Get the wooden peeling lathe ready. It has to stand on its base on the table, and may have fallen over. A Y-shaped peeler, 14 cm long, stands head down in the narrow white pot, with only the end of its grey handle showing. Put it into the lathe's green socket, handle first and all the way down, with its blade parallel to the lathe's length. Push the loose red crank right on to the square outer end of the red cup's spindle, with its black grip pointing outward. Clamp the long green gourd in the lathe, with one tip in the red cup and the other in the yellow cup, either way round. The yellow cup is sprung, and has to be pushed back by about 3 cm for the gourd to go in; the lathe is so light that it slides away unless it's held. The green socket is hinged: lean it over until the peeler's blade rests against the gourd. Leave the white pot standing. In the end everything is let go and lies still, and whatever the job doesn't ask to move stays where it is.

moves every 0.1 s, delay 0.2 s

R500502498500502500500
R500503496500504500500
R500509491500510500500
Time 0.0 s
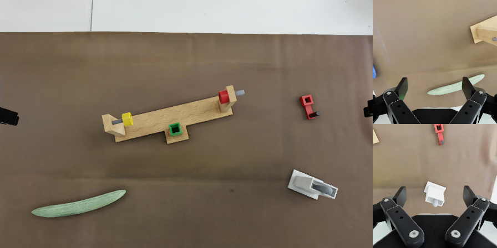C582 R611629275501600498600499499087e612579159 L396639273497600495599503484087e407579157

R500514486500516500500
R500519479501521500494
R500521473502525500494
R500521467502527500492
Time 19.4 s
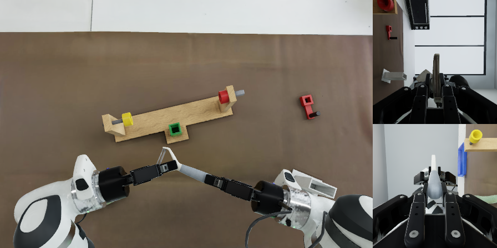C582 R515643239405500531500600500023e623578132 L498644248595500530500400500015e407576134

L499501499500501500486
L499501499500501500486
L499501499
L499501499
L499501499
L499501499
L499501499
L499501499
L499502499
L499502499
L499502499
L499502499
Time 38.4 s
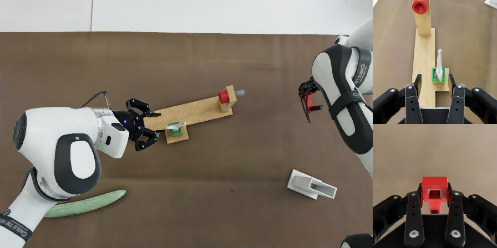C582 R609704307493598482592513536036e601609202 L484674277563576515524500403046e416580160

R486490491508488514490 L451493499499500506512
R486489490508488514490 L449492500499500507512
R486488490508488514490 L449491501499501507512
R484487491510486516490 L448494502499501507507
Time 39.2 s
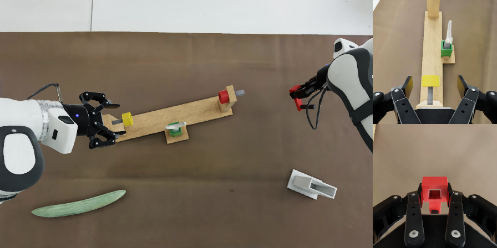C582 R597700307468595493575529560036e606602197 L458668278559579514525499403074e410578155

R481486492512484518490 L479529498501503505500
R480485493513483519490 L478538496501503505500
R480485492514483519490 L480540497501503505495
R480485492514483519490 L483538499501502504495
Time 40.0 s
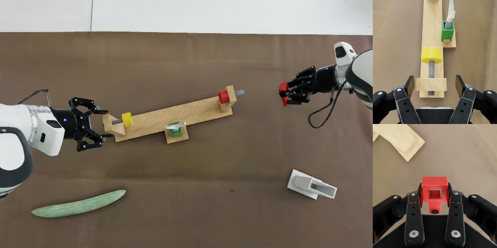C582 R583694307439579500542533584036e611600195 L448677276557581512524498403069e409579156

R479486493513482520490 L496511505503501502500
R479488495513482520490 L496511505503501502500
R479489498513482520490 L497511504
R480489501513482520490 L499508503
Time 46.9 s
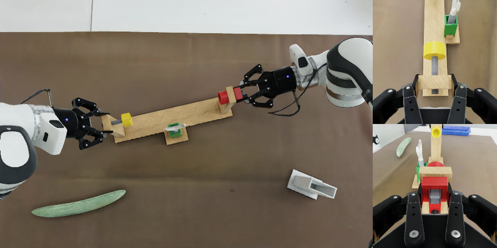C582 R541681299408530477475500597036e614612205 L447680277556582512522500403051e409579158

R496499501
R496499500
R496499500
R496499500
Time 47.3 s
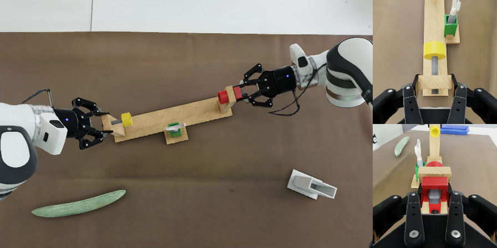C582 R541681300408531478476499597036e614612205 L447680277555582513523500403051e409579158

R497499499
R497499499
R497499499
R497499499
R497499499
R497499499
R498499499499499501533 L502499500500500500524
R500499500499499501533 L502499500500500500524
R500499500499499501533 L502500500500500500524
R502501500499499500526 L500500500500500500519
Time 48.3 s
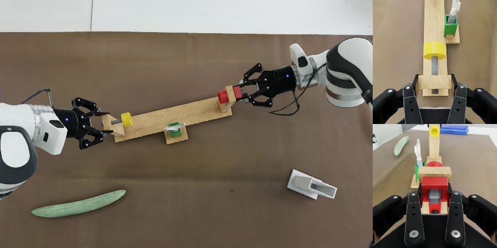C582 R540680300408531478477499597040e614612205 L447680277556582513523500403054e409579158

R507503501499499499514 L494501501500499501507
R509504502 L491501501
R511505503 L492501500
R512505503 L493501499
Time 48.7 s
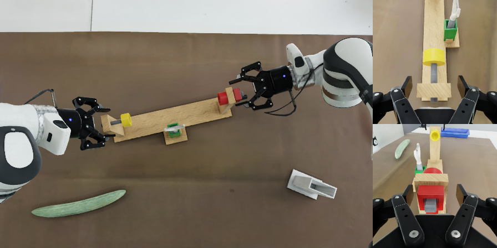C582 R538679299407530477475498597069e613612205 L449680277556582513523500403075e410579158

R512505503 L494497498
R511504503 L494492497
R507503501 L492479495
R502502500 L489468493
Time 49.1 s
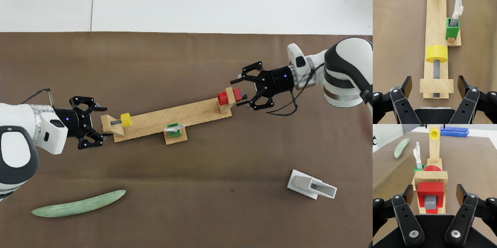C582 R539680300407530478476499597069e613612205 L447679278556582514524500403076e409579158

R497502499 L484467485497503504500
R493502498 L479472477495504508500
R490502498 L477489467493504513500
R487502497 L477504461491504516500
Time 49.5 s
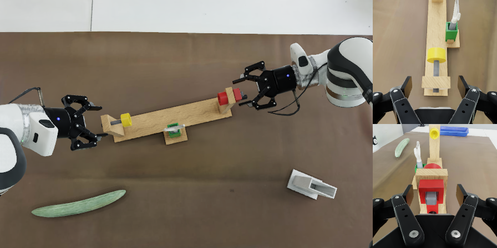C582 R540680300407530478476499597069e614612205 L445672277556582515524501403076e408578154

R487502497 L481513462491504515500
R487502498500500500500 L481520459491504516500
R487502498 L481523456491505517500
R487502499 L481522457491504517500
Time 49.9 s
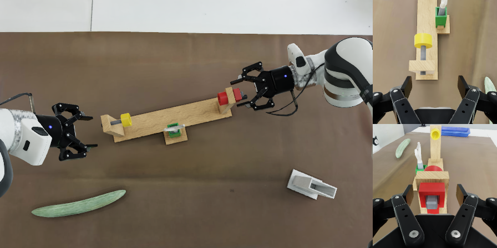C582 R539679299408530477475499597069e613612205 L439671268545589507522497402076e408577148

R487502499 L480521455491504517500
R488502499 L478520453491504518500
R489502500 L478518456491504517500
R490503501500503499500 L478519455491504518500
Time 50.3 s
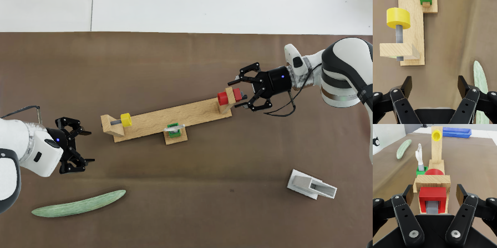C582 R537679298408530476474499597069e613612205 L435677257532595498520491402076e408577145

R492503501500503499500 L476519454491504518500
R493503501500503499500 L477518458492504517500
R493502500 L476519457492504518500
R493502500 L475519456492504519500
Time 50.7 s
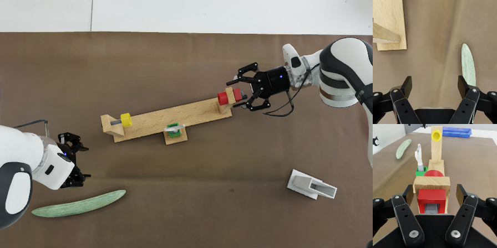C582 R536679298408530476474499597069e612612205 L431683246517598488518485403076e408576141

R494501499 L476517459492504518500
R496500498 L476518458492504518500
R498498498 L475519458492504519500
R501497498 L475517461492504518500
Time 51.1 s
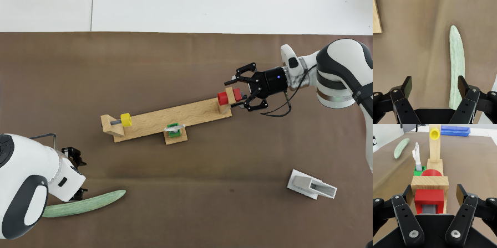C582 R534680299408531477475499597069e612612205 L427689236504598480518480404076e409576139

R501497499500501500460 L476517463493504518500
R502498499500500500460 L477516467493504517500
R502499500500500500460 L478514470494504515500
R502500501500500500460 L480512475495504514500
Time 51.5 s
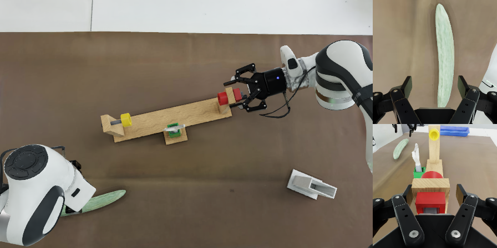C582 R534680298407531478477500597061e612611204 L422695224487595471519474405076e410576138

R502500501500500501460 L483508482496503511500
R502500501500500501460 L484506486497503510500
R502500501500500501460 L485504488497503509500
L486504490497503508500
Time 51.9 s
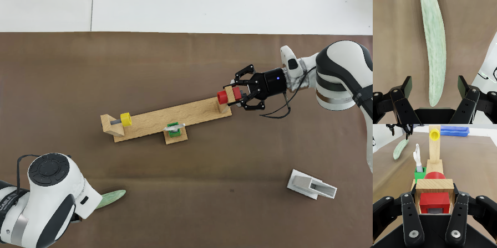C582 R534680298407531478477500597051e611610204 L419700217478592467519471406076e411576138

L487504490497503508500
L487504491497503508500
L487504492497503508500
L488505492497503508500
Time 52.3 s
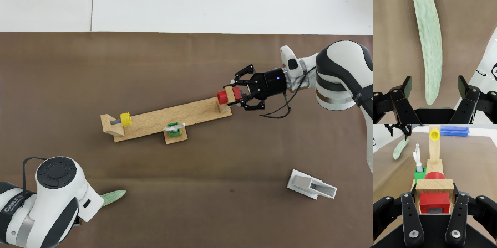C582 R534680298407531478477500597051e612610204 L418701213474590465520470407076e411576138

L489503495498503507500
L490502497498502506500
L491501500499502505500
L491500501499502505500
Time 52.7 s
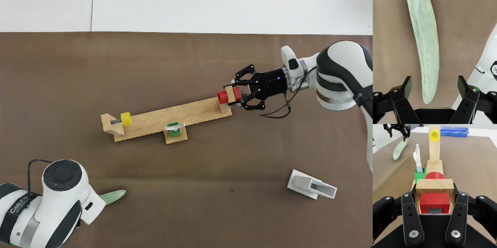C582 R534680298407530478477500597051e612610204 L417702211471589464520469407076e411576138

L491500501499502505500
L492500501499502505500
L494501500499502504500
L496502501
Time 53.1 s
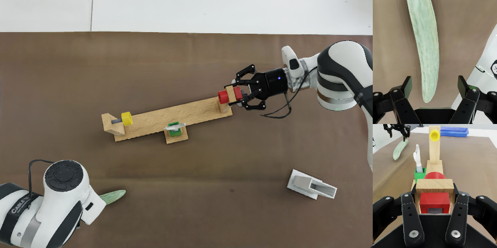C582 R534680298407530478477500597051e612610204 L416702211469588464520470407076e412576138

L498502501
L499502501
hold
hold
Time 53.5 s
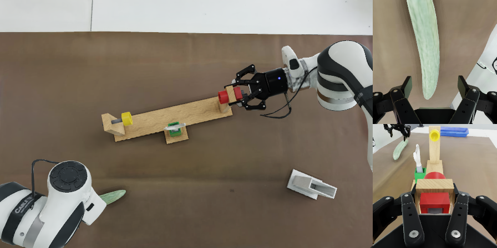C582 R534680298407530478477500597051e612610204 L414702211466587465520470407076e412576138

L501500502
L501499502
L501499502
L501499502
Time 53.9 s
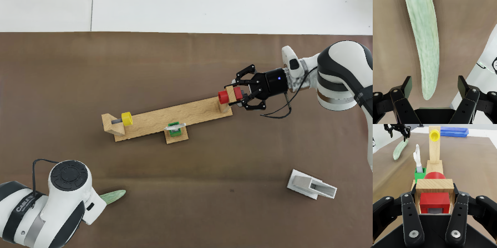C582 R534680298407530478477499597051e612610204 L414703211466587464520469407076e412576139

L501499502
L501499502
hold
hold
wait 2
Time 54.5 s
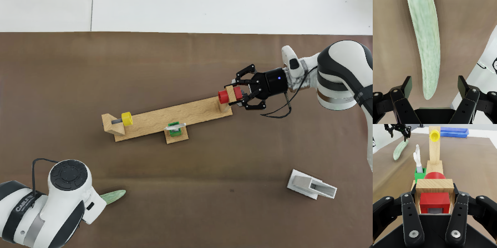C582 R534680298407530478477499597051e612611204 L414702211466587464520469407076e412576139

L500503500
L500507499
L500516499
L500524500
L499530499
L498532497
L497528496
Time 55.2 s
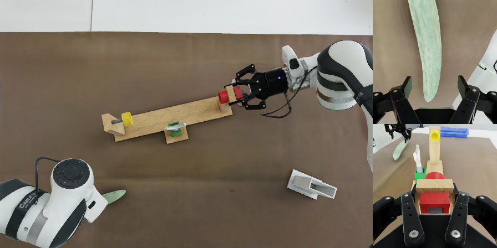C582 R534680298407530478477499597051e612611204 L414704211466587464520469407076e412577141

L495522494501500499491
L494517494501500499491
L493514494502500499491
L493512494
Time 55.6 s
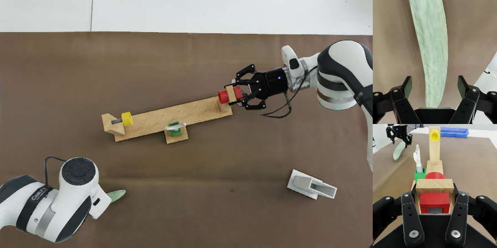C582 R534680298407530478477499597051e612611204 L414713211466586462520468408072e413577147

L495510495
L495510494
L494511494
L494511494
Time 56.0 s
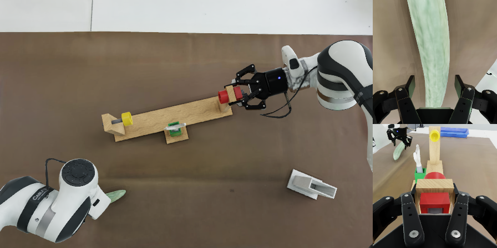C582 R534680298407530478477499597051e612611204 L413715210466586463520468407067e413577148

L495510495
L496507496
L496506497
L497505498
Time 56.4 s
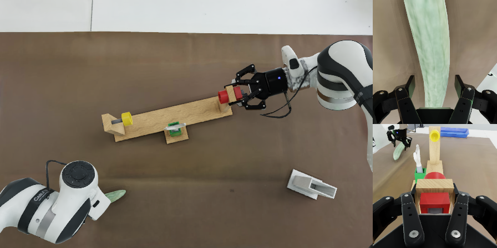C582 R534680298407530478477499597051e612611204 L413717209466586463520468407067e413577148

L497504498
L497504498
L497502498
L498500499
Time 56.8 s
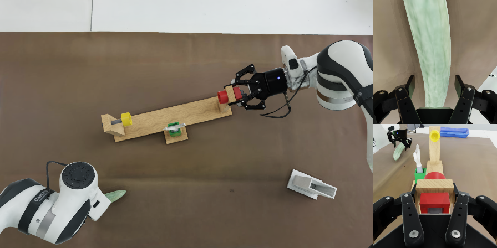C582 R534680298407530478477499597051e612611204 L413717209466587463520468407067e413577148

L498499499
L499499499
L499499499
hold
L499499498
L499499498
L499499498
L499499498
hold
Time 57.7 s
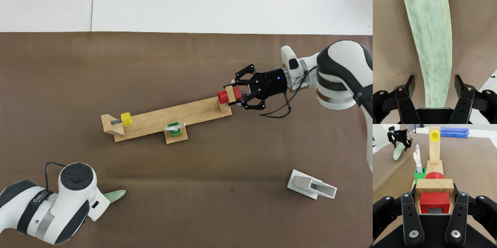C582 R534680298407530478477499597051e612611204 L412718209467587464520469407067e413577148

hold
hold
hold
hold
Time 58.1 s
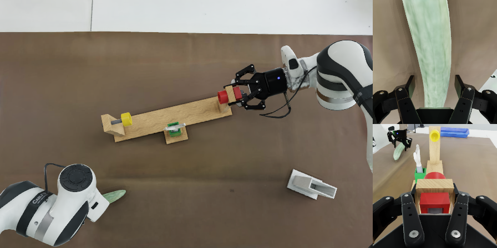C582 R534680298407530478477499597051e612611204 L412718208466587464520469407067e412577148

hold
L501499501499500500460
L501499501499500500460
L501499501499500500460
L501499500499500500460
L501499500499500500460
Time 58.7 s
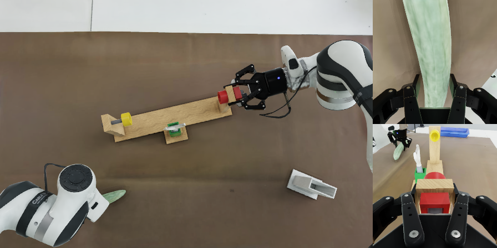C582 R534680298407530478477499597051e612611204 L412718208466587464520470407047e412577147

L501499500499500500460
L501499500499500500460
hold
hold
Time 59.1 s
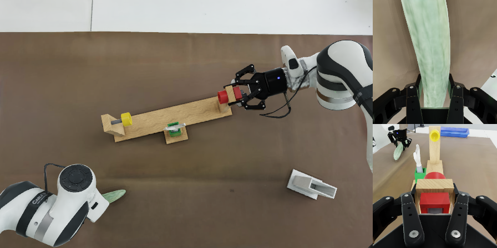C582 R534680298407530478477499597051e612611204 L411718208466587464520469407043e412577147

L502499501
L502500502
L502490502
L502480502
L505464504500496500490
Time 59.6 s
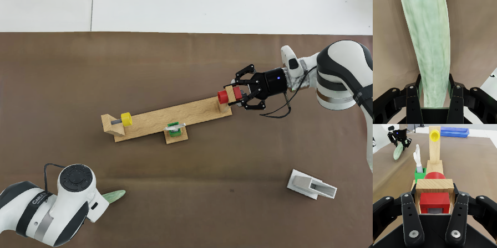C582 R534680298407530478476499597051e612611204 L411718208466587464520469407043e412577147

L508450506502492500490
L514444509503484499490
L518444512505478499490
L520448513505473500490
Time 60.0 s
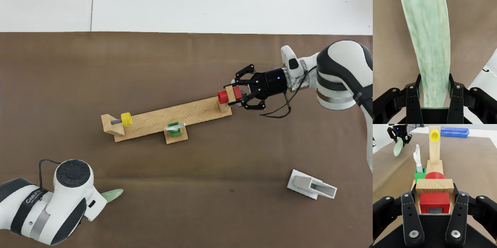C582 R534680298407530478476499597051e612611204 L411710209466586461524468408043e412577144

L520452514505471500490
L520455515504469500490
L520456516504469500490
L520455516503469500490
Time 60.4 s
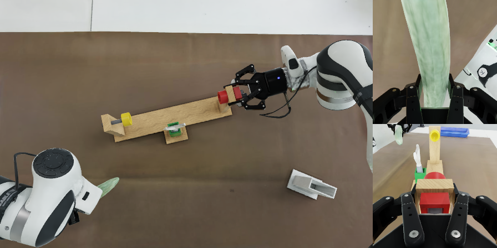C582 R534680298407530478476499597051e612611204 L416694213473587458545473415043e412576139

L521455517503469500490
L522457518503469501490
L523459519503469501490
L525466521503469501490
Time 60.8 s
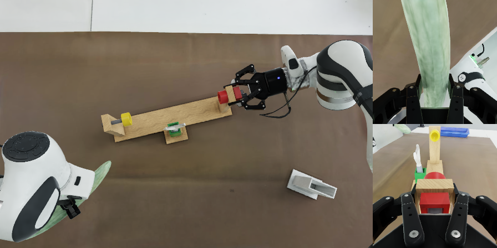C582 R534680298407530478476499597051e612611204 L420681217484588455568477430043e411576139

L527472524502469501490
L529480527501469501490
L532487531499469502490
L534494535498469502490
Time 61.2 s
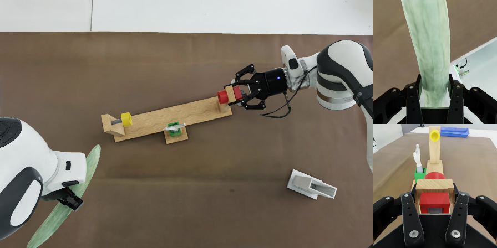C582 R534680298407530478476499597051e612611204 L426670222494590456585482451043e411576139

L536498537497469502490
L537500539496469502490
L537500539497469502490
L537499540497470502490
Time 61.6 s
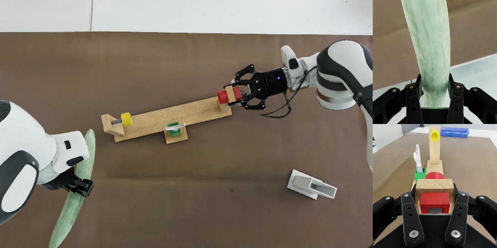C582 R534680298407530478476499597051e612611204 L434666230503590457596486478043e412577145

L537498540498470502490
L537498541499470502490
L538499542499469502490
L538499542499469502490
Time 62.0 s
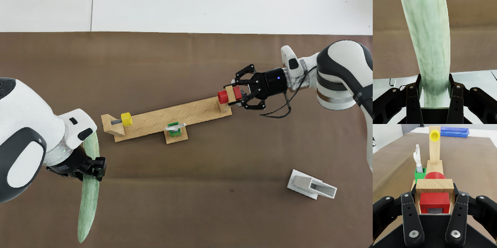C582 R534680298407530478477499597051e612611204 L443665239511590458599491506043e412578153

L539500542499469502490
L539500542499469502490
L540500542499470501490
L540500541499470501490
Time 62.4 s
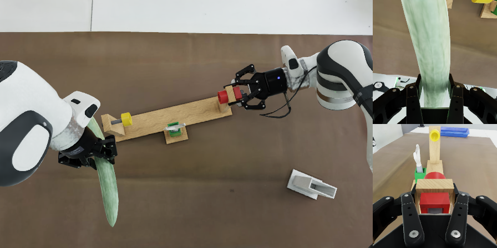C582 R534680298407530478477499597051e612611204 L450664247517591462595495530043e412579159

L540501541498470501490
L540502540497469501490
L540502540496469500490
L540504541496469499490
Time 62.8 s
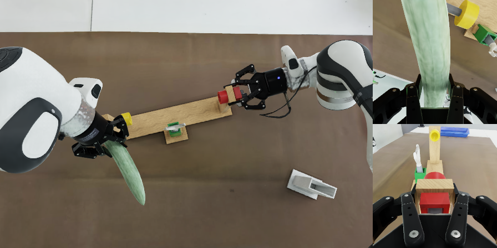C582 R534680298407530478477499597051e612611204 L459663257524592468581499559043e413581165

L540504541495470499490
L539505541495470498490
L539505540495470498490
L539505541495469498490
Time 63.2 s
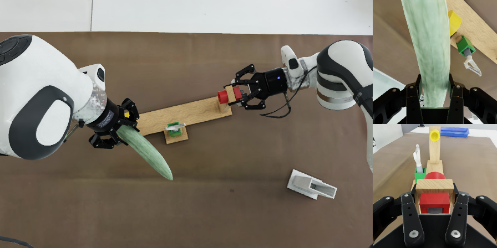C582 R534680298407530478477499597051e612611204 L468663266530592474561503579043e414584170

L538505540494469498490
L538505540494469498490
L537505541494469498490
L537505541494469498490
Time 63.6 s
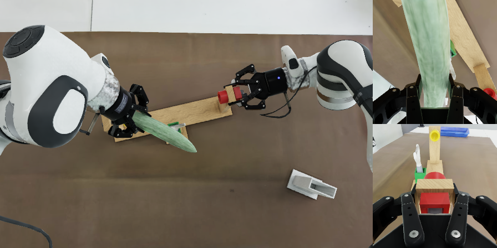C582 R534680298407530478477499597051e612611204 L477663275536591479536507593043e416587176

L537505541495469497490
L537505541495469497490
L537505541495469497490
L537505540494470498490
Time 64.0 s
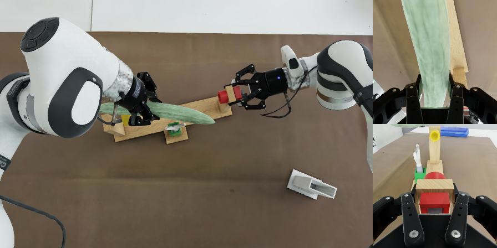C582 R534680298407530478477499597051e612611204 L485664284540591487508511599043e419590181

L537506540494470498490
L534511538493473497490
L530517537492475497490
L524527532489480495490
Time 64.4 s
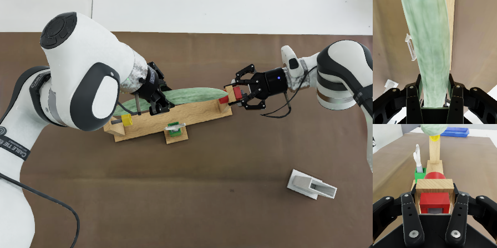C582 R534680298407530478477499597051e612611204 L494664293542591494480516597043e422594185

L521534529487484494490
L517540524486488492490
L514540519485491492490
L512533515487494493490
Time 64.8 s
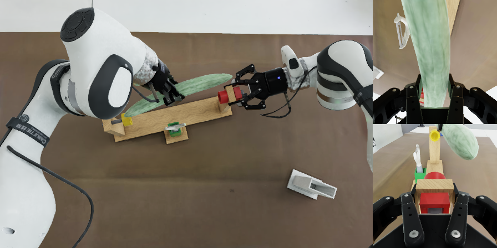C582 R534680298407530478477499597051e612611204 L499669298544590494465523591043e425600191

L509526511490495494490
L507519508493496495490
L505515505495496496490
L504510503496497496490
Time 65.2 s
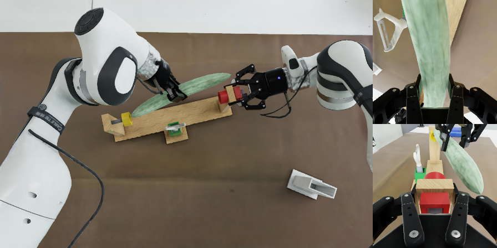C582 R534680298407530478477500597051e612611204 L501682301548586485462536586043e427609199

L502507502496497496490
L500507502497497496490
L497508501497497496490
L495508500497497497490
